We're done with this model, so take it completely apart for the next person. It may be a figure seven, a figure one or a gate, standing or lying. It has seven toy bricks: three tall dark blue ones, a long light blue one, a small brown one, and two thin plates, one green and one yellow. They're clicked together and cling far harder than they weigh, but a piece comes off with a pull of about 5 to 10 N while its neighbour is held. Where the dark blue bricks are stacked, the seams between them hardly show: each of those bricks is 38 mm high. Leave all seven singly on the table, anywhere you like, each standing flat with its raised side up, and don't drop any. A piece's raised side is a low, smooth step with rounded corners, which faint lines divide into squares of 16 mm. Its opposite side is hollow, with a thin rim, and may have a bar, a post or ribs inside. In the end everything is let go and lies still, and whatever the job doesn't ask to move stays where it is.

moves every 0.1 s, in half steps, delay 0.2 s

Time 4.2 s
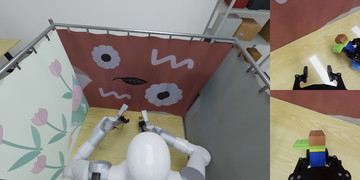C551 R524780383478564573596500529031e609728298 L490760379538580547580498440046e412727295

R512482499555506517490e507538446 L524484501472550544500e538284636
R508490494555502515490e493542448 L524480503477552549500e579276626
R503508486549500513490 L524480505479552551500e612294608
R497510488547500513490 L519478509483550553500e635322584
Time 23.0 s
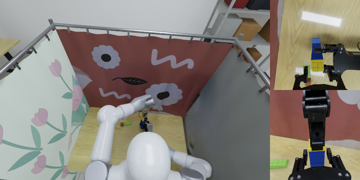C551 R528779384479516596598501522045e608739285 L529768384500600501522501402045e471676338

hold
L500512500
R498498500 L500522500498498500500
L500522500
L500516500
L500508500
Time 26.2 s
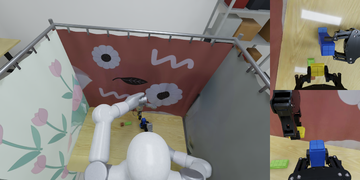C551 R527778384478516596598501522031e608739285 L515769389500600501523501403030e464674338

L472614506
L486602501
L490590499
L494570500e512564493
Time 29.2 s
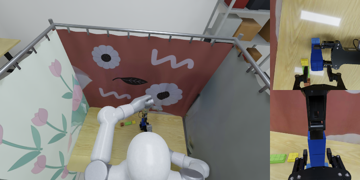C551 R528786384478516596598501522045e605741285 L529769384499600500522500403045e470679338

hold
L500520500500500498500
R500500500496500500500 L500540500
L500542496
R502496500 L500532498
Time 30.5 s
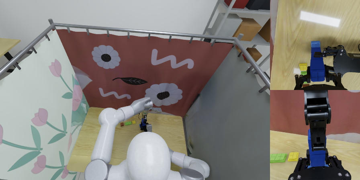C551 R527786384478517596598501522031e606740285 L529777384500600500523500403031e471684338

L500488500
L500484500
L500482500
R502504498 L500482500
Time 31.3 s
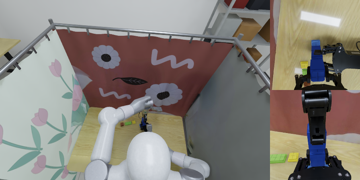C551 R528786384478517596598501522031e606740285 L529773384500600500522500403031e471681338

hold
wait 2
L481498489
L463498482
L434498474
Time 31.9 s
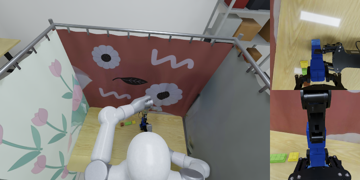C551 R527786384478517596598501522031e606740285 L528773383500600500522500402031e469679338

L420500463
L407524457
L405546455e405502487
L415570455e427512486
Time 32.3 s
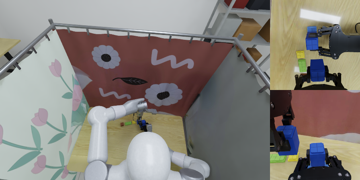C551 R528786384478517596598501522031e606740285 L512774377500600501522501402031e453678338

L426578466
L444578471498498500490
L454574475
L473562484
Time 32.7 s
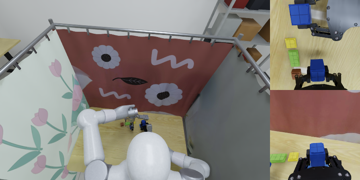C551 R528786384478517596598501522031e606740285 L499787370500600501522500402031e441681336

L483554489e506516502
L492538496e512504503
L494524500
R500500500500500500516 L496510502500500500516
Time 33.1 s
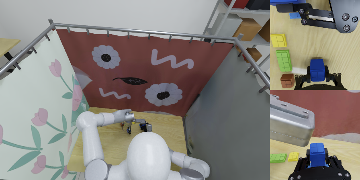C551 R528786384478517596598501522031e606740285 L494799367500600500522500403031e439686335

R500500500500500500516 L498506500500500500516
R500500500500500500512 L498502502500498500511
hold
hold
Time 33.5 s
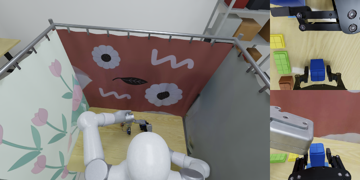C551 R528786384478517596598501522044e606740285 L494801367501600500522500403044e440687336

hold
R500516500 L500476500
R500530500496500498500 L500452500
R496538498494500498500 L523426513
R494536500496500498500 L543414524
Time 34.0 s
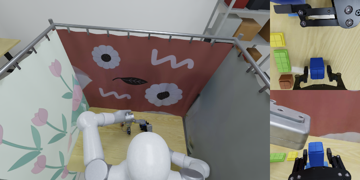C551 R528788384479518596598501522045e606741285 L494798367500600500523499403045e440685336

R496530500496500500500 L576420538
R496522498 L595432549e591460515
R496510500 L603456548504502500500e605474512
R494502500 L595472551506502502500
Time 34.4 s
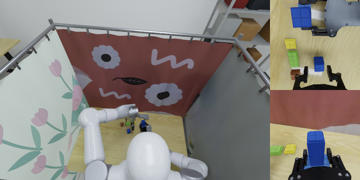C551 R528795384479522595598501522045e603742285 L507782373501600498524498403045e449678337

R494498500 L578490538
R496498500 L566500532
R496498500 L545506523
R496498500 L535506516
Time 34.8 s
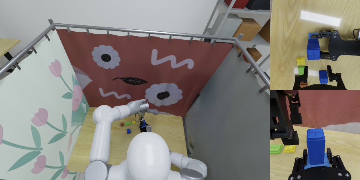C551 R528796384479522595598501522045e603742285 L523778381501600501523501403045e465676338

L515504509
L504504502
hold
hold
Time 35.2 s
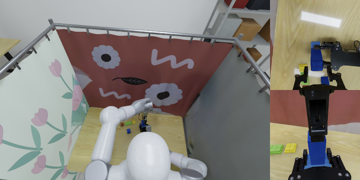C551 R528796384479522595598501522045e603742285 L529778383500600501523501403045e474679338

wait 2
R500500500500500498500 L498520502
L500540500
L500542496
L502534496500502500500
R500498500500500498474 L500518500502502500474
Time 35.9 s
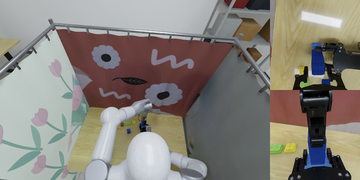C551 R528796384479522595598500522045e603742285 L528783384500600501523501403045e474682338

R500498500500500498474 L500506498500502500474
R500498500500500500483 L502500498498500500483
R500498500500500500490 L502500498500500500489
R502500500500500500490 L502500498500500500489
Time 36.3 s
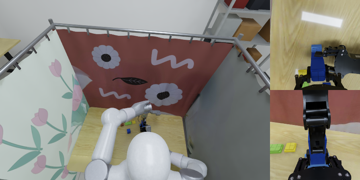C551 R527796384479522595598500522031e603742285 L528787384500600501522501403031e475684338

R500498500502500500490 L502500498500500500489
L502496498
L502494500
L502488500
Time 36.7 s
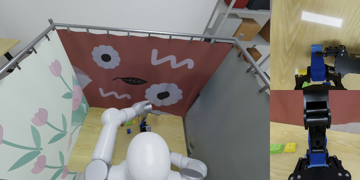C551 R527796384479522595598500522031e603742285 L528787384500600502522502402031e475684338

L500484500
L502482498
R502504500 L502482498
L500486500
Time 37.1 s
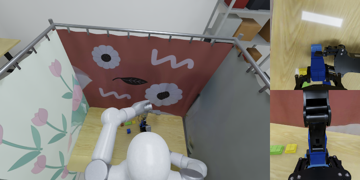C551 R527795384479521595598500522031e603742285 L529784383500600502522502402031e475683338

L500488502
L500494500e492504502
Le492506502
hold
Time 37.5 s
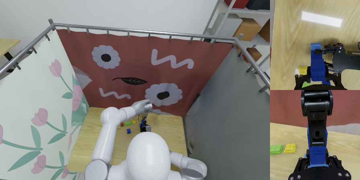C551 R528795384479521595598500522031e603742285 L529782384500600502522502402031e474682338

hold
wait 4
L481498491
L465496482
L442496469
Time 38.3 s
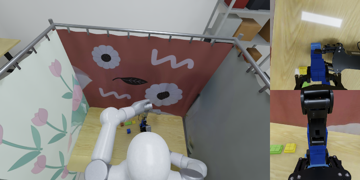C551 R528796384479521595598500522031e603742285 L528782383500600502522502402031e472682338

L428498460
L421520456
L425540456502500498490
L448560465
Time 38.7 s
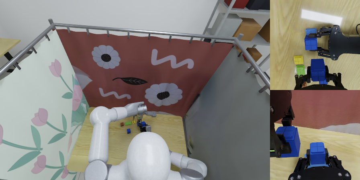C551 R528796384479521595598500522031e603742285 L513783376500600503522503403031e456680339

L469570476e488520499
L483564487e510516501
L486552495
L496536496
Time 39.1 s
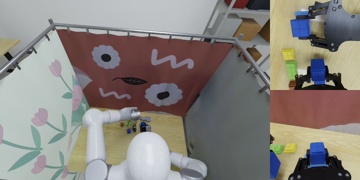C551 R528796384479521595598500522031e603742285 L505796371501600503522503403031e448684338

L498526498
R500500500500500500516 L502512502500502500516
R500500500500500500516 L500506500500502500516
R500500500500500500512 L500502500500500500512
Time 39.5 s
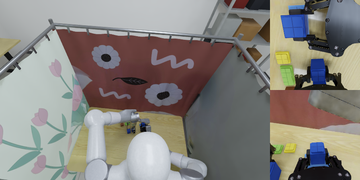C551 R528796384479521595598500522033e603742285 L505801371501600503522502402033e450687338

hold
hold
hold
R500504500500500500525 L500478500
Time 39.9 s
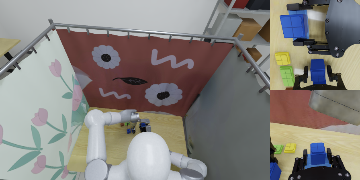C551 R528796384479521595598500522045e602742285 L505801371501600503522502402045e450686338

R500506500500500500525 L502456502
R500504500500500500516 L517436513503500484500
L531428520506500468500
R500516498490500499500 L550448535508500463500
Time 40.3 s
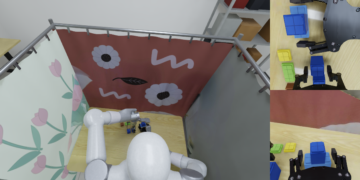C551 R528796384479521595598499522069e602743285 L506794371505600503522502402045e447684338

R502532496482500497500 L573470546508500463500
R502526500486500497500 L569492542504500474500
R504518504490500497500 L556504537503500484500
R504508504494500498500 L545506523502500492500
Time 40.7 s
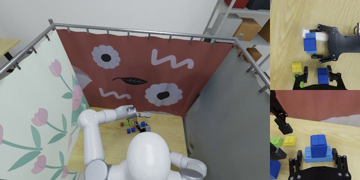C551 R527801383479530593598500522069e602743285 L517787378527596507522501402045e442683336

R502496506 L533504516500500494500
R502494504 L519500509
R504496504 L506498504
R504496504
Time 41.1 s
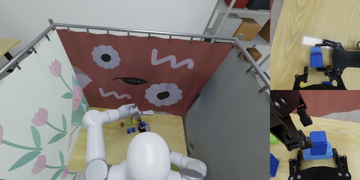C551 R527803383479534592598500522069e602742285 L525788383533594508522500403045e447686338

R504496504
R504498504
hold
hold
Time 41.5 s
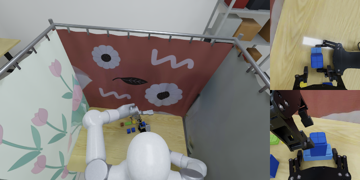C551 R528803383479534592598500522069e602742285 L525788383533594508522500403045e448687338

hold
R500500502 L508520502
R500498502498500504500 L514538503
L512542499498498502500
L506536502
R498500498500500500482 L502520502498500502473
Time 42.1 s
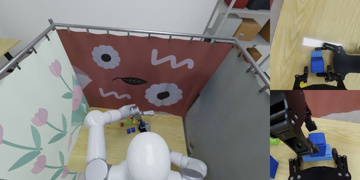C551 R528803384479534592598501522069e603742285 L528793384534594508522500403045e450689338

R498500498500500500482 L500510498498500500473
R498500498500500500488 L498502500500500500483
R498500498500500502489 L498502500500500500489
R498500498500498502489 L498502500500500500489
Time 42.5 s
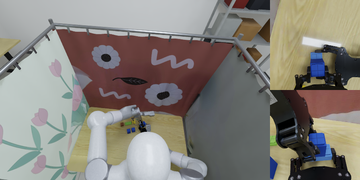C551 R528803384479534592598501522063e603742285 L528795384533594507523500403031e453691338

R498500500500498500490 L498502498500500500489
L498500498
L498496500
L498490500
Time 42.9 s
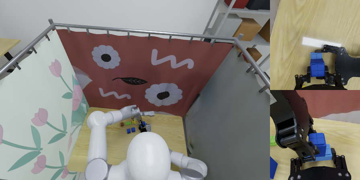C551 R528803384479534592598502522063e603742285 L528795384533594508522500403031e452691338

L500486500
L502482500
R502504500 L504480500
L504482500
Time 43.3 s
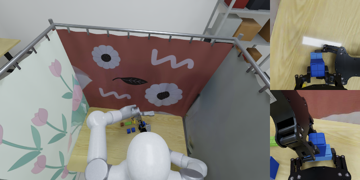C551 R528802384478533592597502523063e603742285 L528793384533594508522500403031e452690338

L500486500
L500492500
L500496502
hold
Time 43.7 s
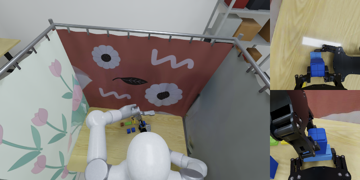C551 R528803384478534592597501522063e603742285 L528791383533594507522500402031e452689338

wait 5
L491498523
L482496543
L476508564500498502490
L474518572
L481538547
